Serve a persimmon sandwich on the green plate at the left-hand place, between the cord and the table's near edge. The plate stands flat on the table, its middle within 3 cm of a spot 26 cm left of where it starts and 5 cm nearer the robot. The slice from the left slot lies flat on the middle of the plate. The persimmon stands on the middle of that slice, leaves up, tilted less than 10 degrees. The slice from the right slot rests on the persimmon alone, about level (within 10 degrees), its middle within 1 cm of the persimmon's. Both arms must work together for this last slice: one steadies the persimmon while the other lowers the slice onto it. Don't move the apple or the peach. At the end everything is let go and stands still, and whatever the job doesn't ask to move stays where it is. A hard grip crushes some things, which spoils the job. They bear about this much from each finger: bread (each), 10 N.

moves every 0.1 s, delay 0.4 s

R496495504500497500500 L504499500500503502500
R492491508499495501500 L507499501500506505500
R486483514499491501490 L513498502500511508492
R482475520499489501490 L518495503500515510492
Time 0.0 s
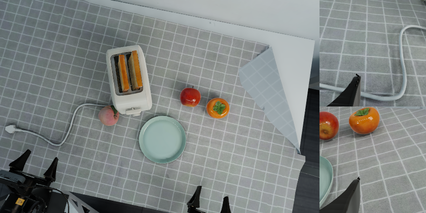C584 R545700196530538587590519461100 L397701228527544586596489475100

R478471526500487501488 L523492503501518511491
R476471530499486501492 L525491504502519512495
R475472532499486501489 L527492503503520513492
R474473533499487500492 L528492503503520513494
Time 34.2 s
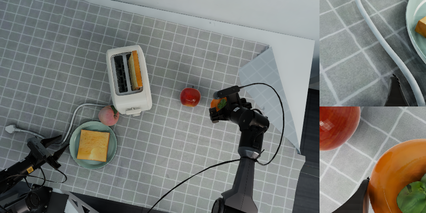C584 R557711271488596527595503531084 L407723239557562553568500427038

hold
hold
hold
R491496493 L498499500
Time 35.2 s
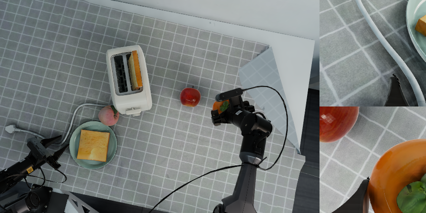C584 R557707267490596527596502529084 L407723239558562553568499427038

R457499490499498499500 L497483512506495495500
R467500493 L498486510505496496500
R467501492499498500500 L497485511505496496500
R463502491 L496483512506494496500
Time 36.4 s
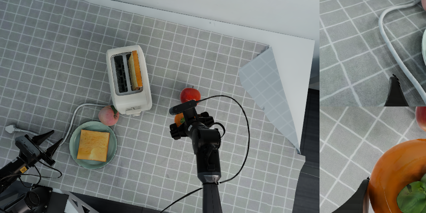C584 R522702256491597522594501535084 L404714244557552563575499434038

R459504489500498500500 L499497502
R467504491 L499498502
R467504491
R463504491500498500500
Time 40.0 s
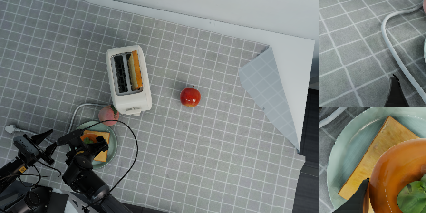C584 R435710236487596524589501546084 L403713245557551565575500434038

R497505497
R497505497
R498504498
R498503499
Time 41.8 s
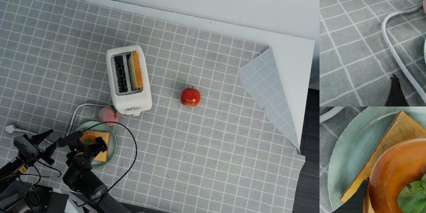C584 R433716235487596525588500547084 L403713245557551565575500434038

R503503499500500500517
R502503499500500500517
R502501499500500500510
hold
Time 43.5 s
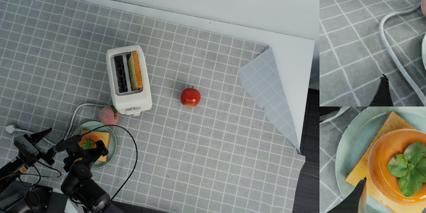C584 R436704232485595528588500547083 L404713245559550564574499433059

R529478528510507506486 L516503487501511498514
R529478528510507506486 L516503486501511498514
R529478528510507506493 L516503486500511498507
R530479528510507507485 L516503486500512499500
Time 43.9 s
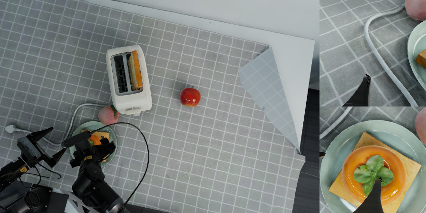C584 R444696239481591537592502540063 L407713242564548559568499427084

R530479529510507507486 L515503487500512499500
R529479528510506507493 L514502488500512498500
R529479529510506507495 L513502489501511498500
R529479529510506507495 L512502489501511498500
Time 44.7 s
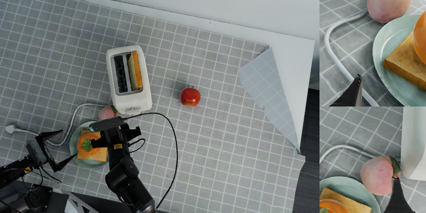C584 R463681257476577559596510526032 L415715237576545546552499415097

R519488520508503505500 L509501491501509499500
R515491517506503505500 L509502492501507499500
R512494516505502504500 L510502492501507499500
R512495516505502504500 L510502493500506499500
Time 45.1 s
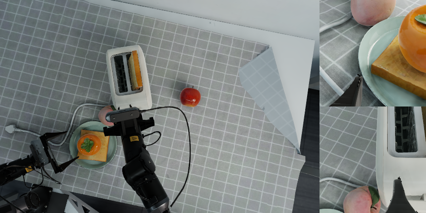C584 R473675267475567570597515520031 L418715235581544539543499410097

R510497515504502503500 L508501495500505499500
R508499513503502503500 L507501497500504498500
R507501511502502502500 L506501497500503498500
R506502510502501502500 L505501497501503499500
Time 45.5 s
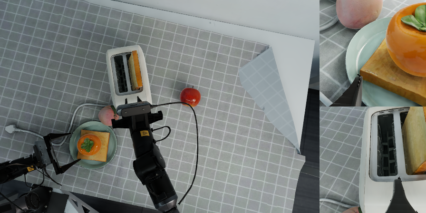C584 R478671273475560576597518518031 L420716233584543533537499407097

R506502510502501502500 L505501497
R506502510502501502500 L505501497500503499500
R505503509 L505501497
R503504507 L504501497
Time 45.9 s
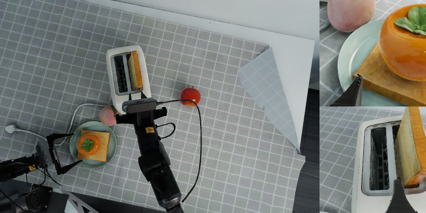C584 R481670276475556579597520517031 L422716233585542530534499406097

R502504505 L503500497
R501503504 L502500497
R501502504 L502500497
R501502504 L502500497
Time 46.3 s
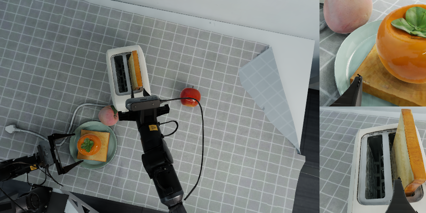C584 R483669279475554580596521516031 L423717233586542529532499405097

R501502504 L502500498
R500501503 L501500498
R500499502
R500498501
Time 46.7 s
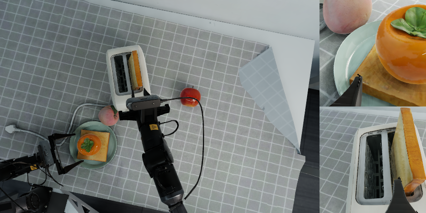C584 R483670279475554580596521516031 L423717233586542529532499405097

hold
hold
hold
hold
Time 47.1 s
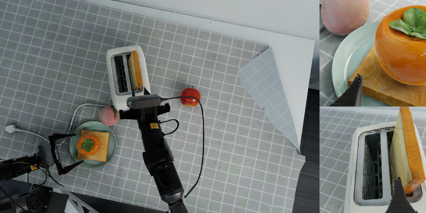C584 R483671279475555580596521516031 L423717232587541528531499405097

R500507504 L502501501500503500500
R501513508 L505502502500506500500
R498521517 L509503503500511500500
R495526524 L512503504500514500500
R494523524 L516504504500511500500
R494518521 L519505503499508500500
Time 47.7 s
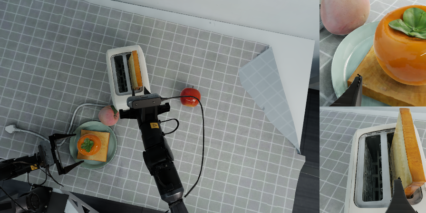C584 R483671280474554580596521516031 L424717232587541527530499405097

R496510513 L515504502499504500500
R497505508 L510503505
R499501504 L505501505
L502501505
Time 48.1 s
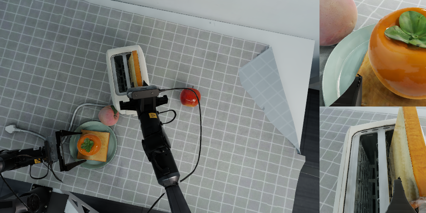C584 R482679287475555580596521516031 L428718233590541514516500401097

L500501504
L500501504
L500501503
L500501503
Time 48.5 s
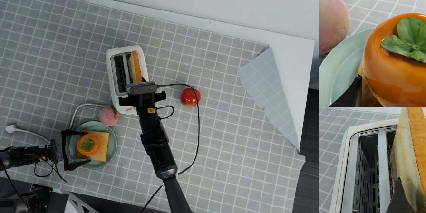C584 R481681290474555580596521516031 L431719233591541511513499401097

R500501500501500500480 L499501503500499500480
R500500500501500501480 L499501502500500500480
R500501499500500501490 L499501501500500500490
R501503499
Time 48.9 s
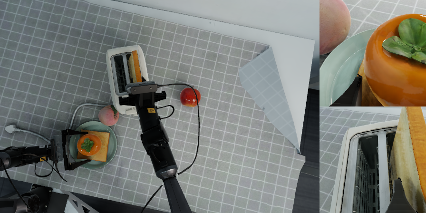C584 R481681290474554580596522516031 L432719233591541512513500401097

R500503499
R500502499
R500502499
L500500499500500500487
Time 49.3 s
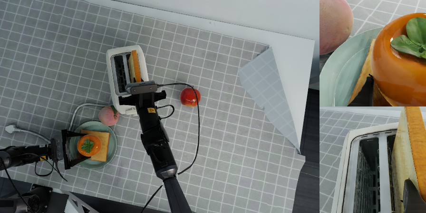C584 R481681291474553580596522517012 L432719234590541512514499401078

L500500499500500500486
L500500499500500500492
L500500499500500500494
L500500499500500500494
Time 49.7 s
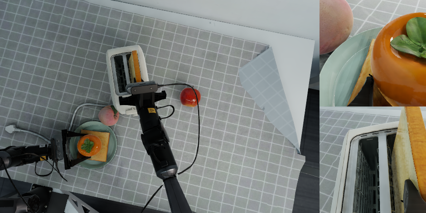C584 R481681291474554580596522516012 L432719234590541512514499401076

L500500499500500500494
R501495499 L500500500500500500504
R502491500
R505481500
R507472500
R508462501
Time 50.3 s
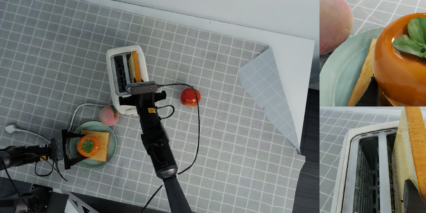C584 R481681290474554580596522517012 L432719234590541512514499401071

R509458502
R508460502
R507468501
R505474500
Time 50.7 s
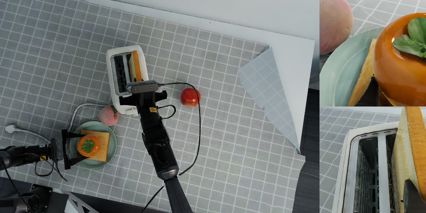C584 R482678290474556579596522516012 L432719234590541512514499401071

R504477500
R504478501
R504478501
R504478501
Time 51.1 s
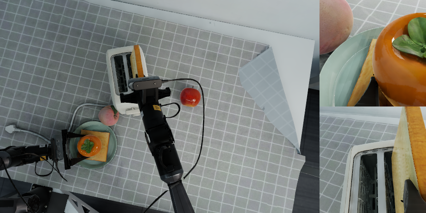C584 R484669291474555579596522516012 L432719234590541512514499401071

R504479501
R504479500
R503482500
R502485500
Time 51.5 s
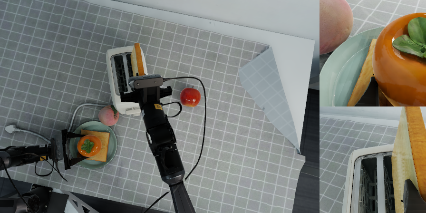C584 R484666291474556579596522516012 L432719234590541512514499401071

R501487500
R500487500
R500487500
R500489500
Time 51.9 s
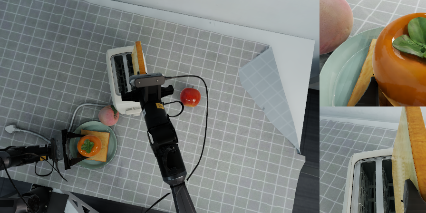C584 R485663291474556579596522516012 L432719234590541512514499401071

R501494500
R500498500
hold
hold
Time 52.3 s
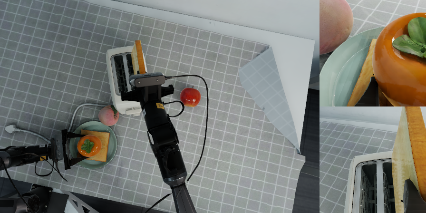C584 R485661291474555580596522516012 L432719234590541512514499401071

hold
R495497492500501503500
R490495485499502506500
R481496476499503513500
R472499472499503516500
R466504470499502518500
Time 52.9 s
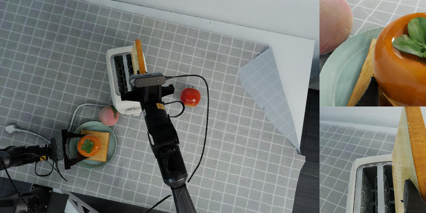C584 R485660291474554580596522517012 L432719234590541512514499401071

R465508470498501519500
R471508476499500515500
R472511476498499514500
R471513474498499515500
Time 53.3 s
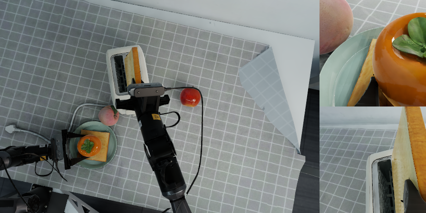C584 R480658283470552580593535512012 L432719234590541512514499401071

R472513475498499515500
R471516474498499516500
R471518473498498515500
R472519472498497514500
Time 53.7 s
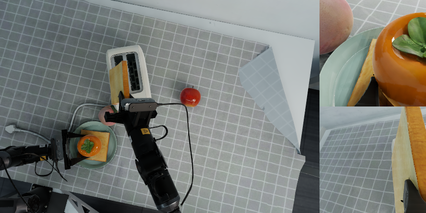C584 R472661275462548579585552510012 L432719234590541512514499401071

R474521471497497514500
R475522470497498515500
R476522470497498515500
R478524469497499516500
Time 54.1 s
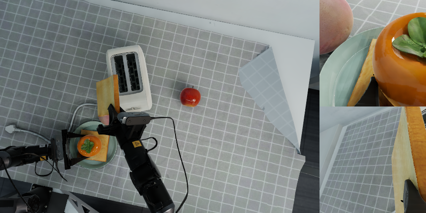C584 R463666266454544577575566507012 L432719234590541512514499401071

R480525468497499515500
R482524469496500516500
R485525469496501516500
R488527469495502517500
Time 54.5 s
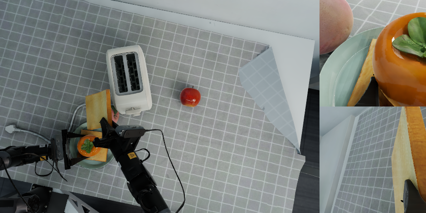C584 R456674256446539575563577505012 L432719234590541512514499401071

R490527472495502515500
R492531472494503516500
R493531471494504517500
R495526477495503514500
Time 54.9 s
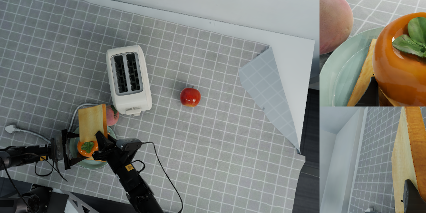C584 R451681246440532573549587502012 L432719234590541512514499401071

R496522480495504514500
R495519482496504513500
R495519481496503513500
R498515487497502508500
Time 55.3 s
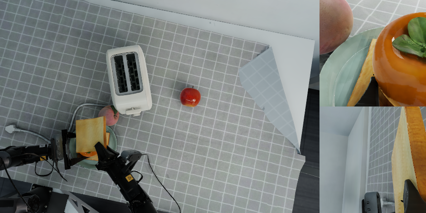C584 R448689237438526574533594495012 L432719234590541512514499401071

R497512490497501507500
R494511491497501506500
R493512491497501506500
R494512491497501505500
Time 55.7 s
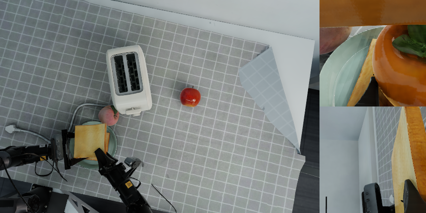C584 R447694232438520576519598490012 L432719234590541512514499401071

R495511492497500504500
R495510493498500504500
R494511492498500504500
R495509493498500504500
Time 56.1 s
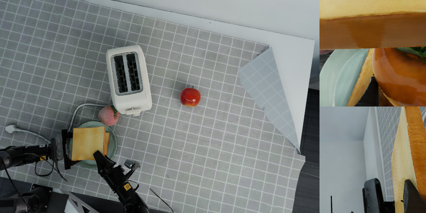C584 R445696230438517576511598487012 L432719234590541512514499401071

R497507495
R499504497
R499504497
R499504497
